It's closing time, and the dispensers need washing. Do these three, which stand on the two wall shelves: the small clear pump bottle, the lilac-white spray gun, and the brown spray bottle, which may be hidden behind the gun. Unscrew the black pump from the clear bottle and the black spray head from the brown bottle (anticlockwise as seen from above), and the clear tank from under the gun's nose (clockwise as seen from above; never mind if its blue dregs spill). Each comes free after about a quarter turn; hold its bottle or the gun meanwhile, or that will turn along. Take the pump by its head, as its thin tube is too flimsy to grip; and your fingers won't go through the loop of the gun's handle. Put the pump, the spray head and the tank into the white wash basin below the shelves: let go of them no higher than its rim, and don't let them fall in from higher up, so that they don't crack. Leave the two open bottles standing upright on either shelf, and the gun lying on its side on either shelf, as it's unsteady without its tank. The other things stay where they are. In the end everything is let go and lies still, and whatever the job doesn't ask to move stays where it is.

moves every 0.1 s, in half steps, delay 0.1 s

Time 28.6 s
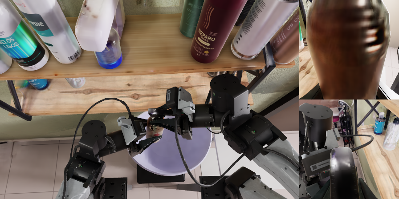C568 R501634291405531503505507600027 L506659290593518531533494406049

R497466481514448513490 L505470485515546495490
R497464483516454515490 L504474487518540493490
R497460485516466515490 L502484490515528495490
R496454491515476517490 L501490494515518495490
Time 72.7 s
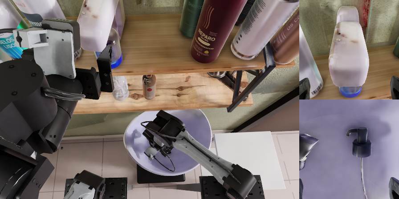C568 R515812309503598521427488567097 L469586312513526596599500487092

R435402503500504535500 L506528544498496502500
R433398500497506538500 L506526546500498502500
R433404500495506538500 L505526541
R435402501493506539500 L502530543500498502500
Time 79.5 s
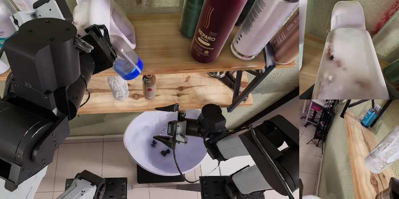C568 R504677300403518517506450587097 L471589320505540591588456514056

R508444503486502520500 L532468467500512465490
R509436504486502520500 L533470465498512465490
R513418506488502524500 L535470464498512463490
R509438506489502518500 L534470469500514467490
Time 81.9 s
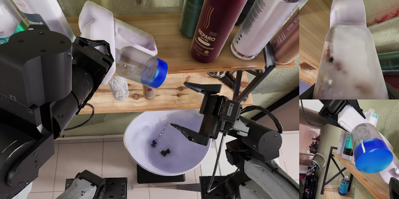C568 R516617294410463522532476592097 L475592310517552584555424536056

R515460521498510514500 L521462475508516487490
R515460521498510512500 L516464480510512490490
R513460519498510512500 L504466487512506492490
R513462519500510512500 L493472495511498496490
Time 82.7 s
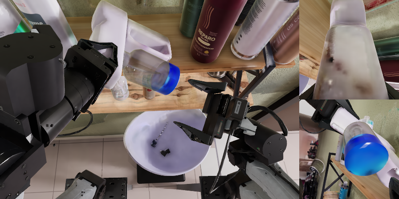C568 R518612293412459523534479592097 L479588306529549582552420529056

R506478521501508506500 L491500504502494502490
R505484519499508506500 L495506507
R504492513497506504500 L499508506
R503496509 L503508505
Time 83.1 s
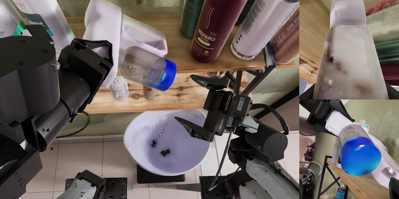C568 R519610295414457525537479591097 L477587306527547584552419528056

R501500504 L505508505
L503508505
L503508505
L504508503
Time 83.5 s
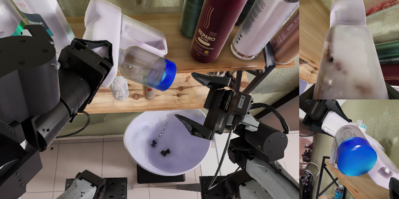C568 R519609296414456527538481590097 L477587306527547584552419528056

L504508503
L502506502
L502506502
R494494499 L502506502494506499490
R487490502 L502506500491512496490
R477476504506498499500 L505504497489520496490
R469468505508498499500 L510496490489526494490
R454466508506498499500 L517480485497526493490
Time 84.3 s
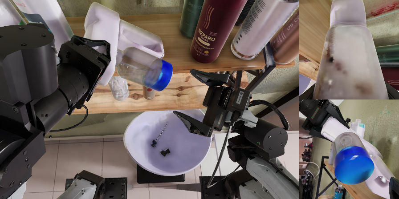C568 R517607298414457527538482591097 L475590309527553580551422535056

R447468513 L522472482505524493490
R462476509508502501500 L520474479507518495490
R466480510508504501500 L513478482507514497490
R464484510 L507480483507510497490
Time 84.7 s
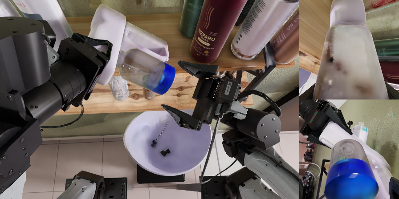C568 R510603300413457526537481591097 L477590309533554577551421534056

R460482509 L507480485506510499490
R464484508 L505482485506508499490
R471488505 L504488489504504499490
R475490504 L501496494
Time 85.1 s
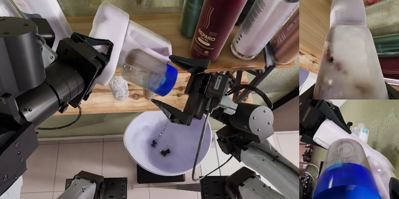C568 R505600302413457526537480591097 L478588307536552577552420530056

R477492502 L499498496
R475494502 L499498496
R475494502 L499498496
R475496502
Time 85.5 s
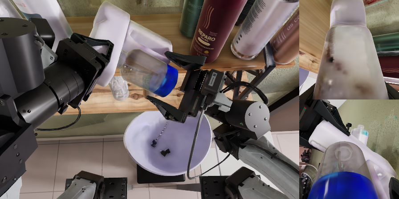C568 R503598303414457526538479590097 L478588307537552577552420529056

R480498498
R484500497
R489502496
R489502494
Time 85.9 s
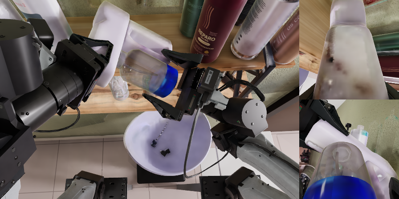C568 R501598303414457527538479590097 L478587307537552577552420529056

R489504494
R489504494
R492502497
R494500497
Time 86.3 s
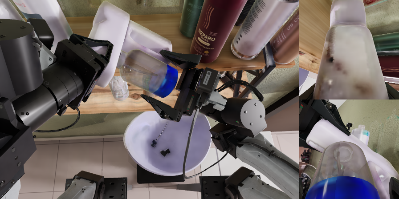C568 R500598303414457526538479590097 L478587307537552577552420529056

hold
hold
hold
hold
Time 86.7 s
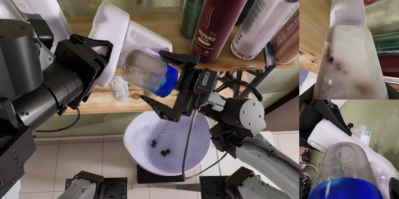C568 R500598302413457526537478590097 L478587307537552577552420529056

R500502500500500500460
R500502500500500500460
R500502500500500500460
R500502500500500500460
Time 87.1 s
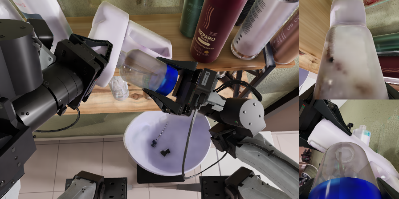C568 R500598302413457526537478590067 L478587307537552577552420529056

R500502500500500500460
R500502500500500500460
R500502500519510495490
R500500500541522489490
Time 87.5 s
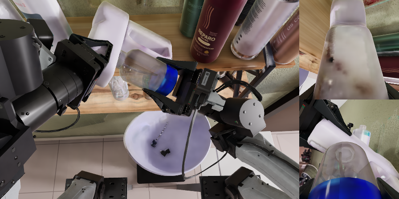C568 R500598302413457526538478590067 L478587307536552577552420529056

R500502500575540479490
R500502500603554470490
R502502500622564465490
R502502502633570461490
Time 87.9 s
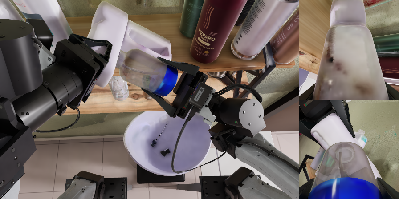C568 R500598302414457526548446570067 L477587307536552578551420530056

R502502502639574460490
R502502502642576458490
R504504503637574460490
R504504503633570461490 L504502501
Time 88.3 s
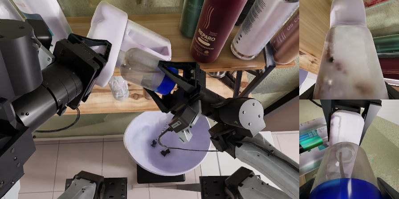C568 R500597302414457525546411503067 L477587307536552578550419530056

R504504503610560467490 L504502501
R504504503590550473490 L504504501500506502490
R512508500558532482490 L506504499500506502490
R521512498534520490490 L511506498498506500490
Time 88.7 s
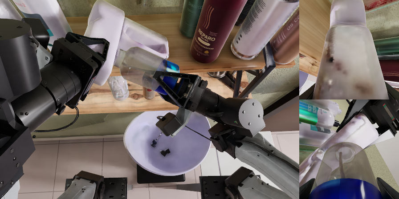C568 R500598302413457525525419447067 L476587307534551579551420530056

R527514495519510495490 L511506496496506497490
R530518491511506498490 L511506498496506497490
R530520493505504497490 L504506499
R527522495 L498506502
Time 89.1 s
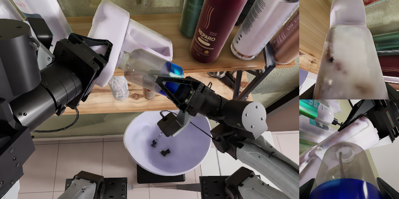C568 R502598301414456524521425437067 L478587306538551577552419528056

R523520498 L495504505
R523520498 L493504505498494502490
R523520494 L493504505
R524518490 L493504507498494500490
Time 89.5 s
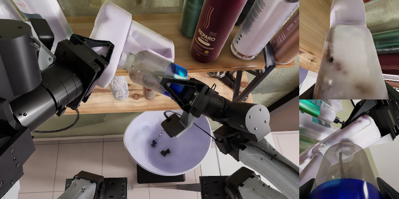C568 R504599302414456526519425437066 L478587306539552576552419528056

R518514491 L493500507
R514512492 L493500505
R511512494 L495500503
R511512494 L497500504
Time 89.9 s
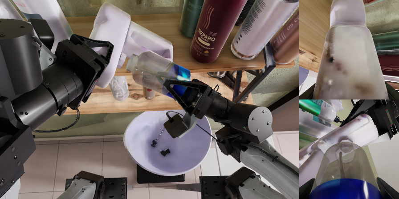C568 R505600301414456526518426436066 L478588306538552577552420529056

R509512494
R511512494
R507508495
R505504497
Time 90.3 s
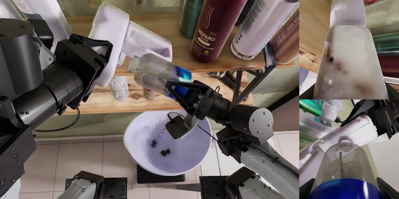C568 R506601301414457526518425436066 L478588307537552577551420530056

R502502498
R500502498
hold
hold
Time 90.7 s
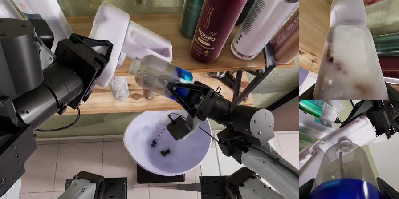C568 R507601300413457526519425437066 L478588307537552577551420530056

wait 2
L500502502502498498490
L501506504504496499490
R496516501496502497490 L499510504505494495490
R491532503493502493490 L500512500507492495490
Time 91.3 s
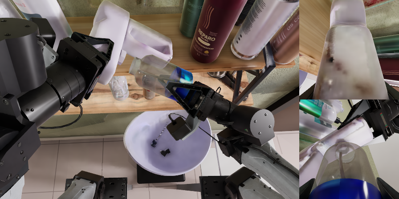C568 R507602300413457526519425437066 L478589309536551578551419529056

R486558508486506487490 L500514500508490491490
R482574509485508483490 L500516500510488492490
R481574507487510483490 L498516502508486491490
R482574507487512481490 L495516503508484491490
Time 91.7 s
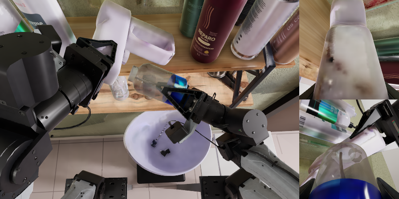C568 R505612301411466530512418444066 L479592310536545582546415527056

R482578507487512481490 L493516507508482489490
R484580507487512479490 L491516506510482490490
R488556508493510484490 L489510502507486493490
R488558508493510484490 L489510502507486493490
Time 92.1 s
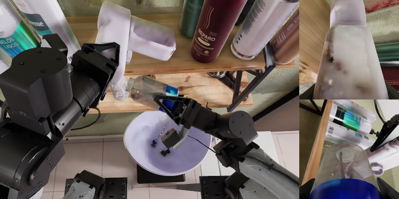C568 R502625302409479537501412453066 L480596312533540585540412526056

R487568506489510482490 L491510504510484492490
R482592507482510476490 L493512505512484490490
R486568508489508482490 L489508502507486493490
R488568508489510482490 L487510502507484493490
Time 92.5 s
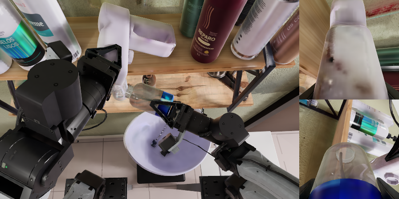C568 R501636302409490541491409459066 L481599313531535588536410524056

R487580506485510479490 L489508506512482492490
R485598505482510474490 L491512504514482488490
R489574506487508479490 L487506502510484492490
R493574507487508479490 L486508501507484493490
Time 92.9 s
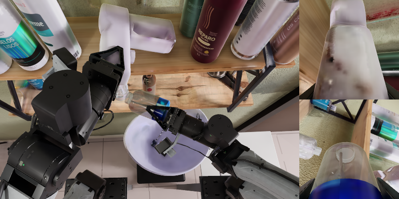C568 R499647302411502545481407467066 L482603315528530591530407521056

R493580505486508477490 L485508505510482492490
R492602501483508473490 L487510506514482488490
R494576499487506479490 L486506501510484492490
R496574499489506480490 L486508501508482491490
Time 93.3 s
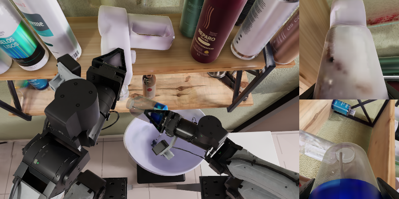C568 R499659302413515547470408476066 L482606316524525594525405518056

R496578501489506480490 L485508503512482490490
R496596499484506475490 L487510504514482488490
R498572498489504480490 L484506499509484494490
R500566498491506482490 L484508499507482493490
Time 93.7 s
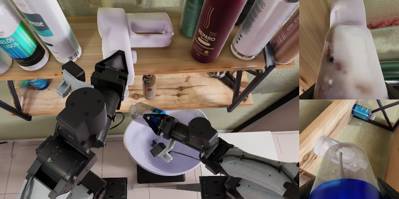C568 R499672302417528549460410485066 L482610318520519596520403515056

R503574496489506482490 L486508501510482490490
R505596495486506475490 L486510501512482488490
R505574495489504482490 L484506499508484491490
R507570497489506482490 L484508499507484493490
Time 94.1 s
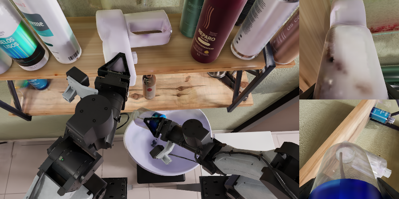C568 R500683302422539549451413491066 L482613319516514598515402512056

R509574497489506482490 L486508501510482492490
R511592498485508479490 L486514501510482490490
R509570496489506484490 L484510499507484493490
R511572498487508483490 L484510497505486495490
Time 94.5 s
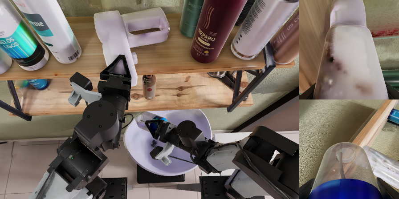C568 R502694303428549550443418498066 L482616320511509599510401508056

R511574504489508484490 L486506498507488493490
R515592505485510481490 L488510498507488493490
R507564505490508486490 L489506496505490495490
R505558517492510488490 L491506496503490496490
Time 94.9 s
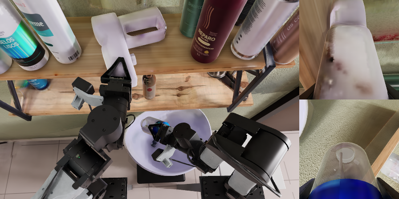C568 R505707302436559549435424506066 L482619320507505600507400505056

R503560527494512491490 L491508496505490497490
R511580528490516486490 L490512498505490495490
R511562520492512488490 L490508498503492496490
R513560527494514491490 L492508499500494500490
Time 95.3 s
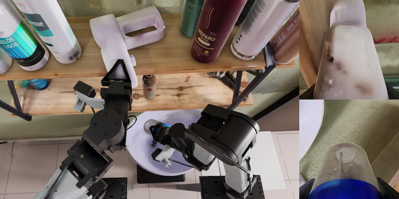C568 R507718303443566549430430513066 L482620320504502600504400502056

R513564531496516491490 L494510499
R521584532494520489490 L494512497
R517564521496516491490 L494512497
R518564522496516491490 L496514499
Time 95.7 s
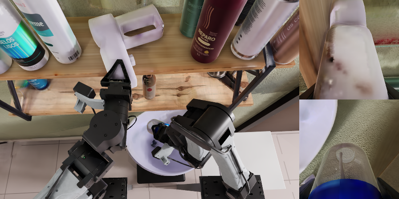C568 R510728306450570551427434519066 L481620320503501600502400501056

R520570524496518491490 L496516499
R526588527494522489490 L496514499
R523566518496518491490 L496512499
R523564516496520491490 L498512500
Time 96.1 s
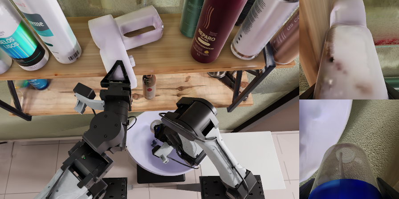C568 R513739309458574552426439527066 L481621320503501600502400501056

R523572516497522491490 L498512500
R529590517496524489490 L498514500
R527568511496520491490 L496512499
R527564509497520491490 L498512500
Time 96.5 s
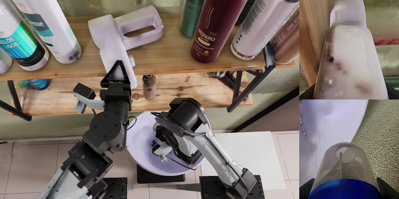C568 R516749311466577554425443534066 L481621320503501600502400501056

R531574510497522491490 L498512500
R538594503496526489490 L498512500
R533570500497520491490 L498512500
R533566500497522493490 L498512502
